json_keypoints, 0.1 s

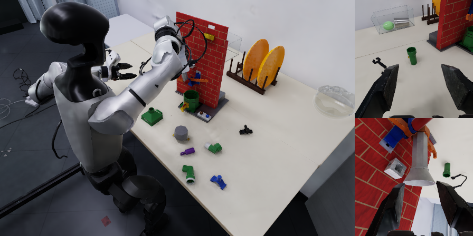R 376 49 209, 46 31 -83, -83 48 -28, 43. L 262 231 120, 95 -19 -26, -23 -96 -14, 59. Camera -118 -534 683, 44 54 -72, 77 -64 0
{"right": {"points": [320.4, 11.9, 308.3, 401.7, 34.3, 217.4, 349.9, 64.5, 199.9]}, "left": {"points": [147.8, 253.9, 150.3, 252.5, 193.4, 114.1, 270.5, 269.2, 125.0]}}

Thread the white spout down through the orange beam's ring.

{"right": {"points": [320.5, 10.4, 302.2, 384.5, 43.1, 205.5, 367.7, 52.8, 199.8]}, "left": {"points": [147.8, 253.7, 150.3, 252.4, 192.8, 113.9, 270.6, 269.4, 124.9]}}
